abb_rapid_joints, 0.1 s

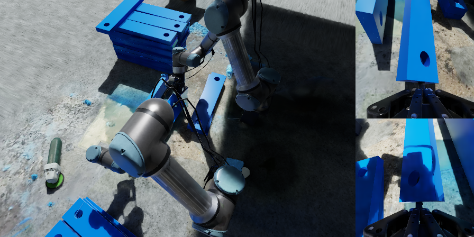R joints 74 -53 117 -134 -71 75, 472 -214 72, -23 40 -89, 97 -2 -26, 0. L joints 89 -50 113 -138 -113 -90, 485 321 76, -25 -39 -89, -97 2 26, 0. Camera 57 624 1212, 25 -49 -83, -89 -46 0
T_ROB_R: MoveAbsJ [73.9,-52.6,117.4,-134.1,-71.4,74.8], vmax, fine, tool0;
T_ROB_R: g_MoveTo 0.4;
T_ROB_L: MoveAbsJ [89.0,-49.9,113.1,-138.3,-113.4,-90.2], vmax, fine, tool0;
T_ROB_L: g_MoveTo 0.4;

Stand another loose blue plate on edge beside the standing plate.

T_ROB_R: MoveAbsJ [66.7,-54.9,126.2,-155.3,-66.9,63.7], vmax, fine, tool0;
T_ROB_R: g_MoveTo 0.0;
T_ROB_L: MoveAbsJ [82.1,-52.1,127.5,-172.1,-113.6,-99.7], vmax, fine, tool0;
T_ROB_L: g_MoveTo 0.2;
